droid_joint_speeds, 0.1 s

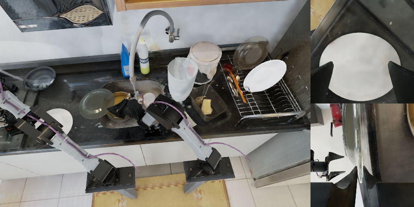R joints 47 143 72 61 -6 89, 365 249 208, 58 80 -18, -12 -14 -98, 8. L joints 52 139 134 -80 -25 -77, 261 638 276, -29 32 -90, 76 65 -1, 87. Camera -164 17 1087, 52 -2 -85, -9 -100 -3

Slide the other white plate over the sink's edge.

[0.04, -1.41, -0.72, -1.31, 0.43, 0.27, 1.00, 0.00, 0.00, 0.00, 0.00, 0.00, 0.00, 0.00]
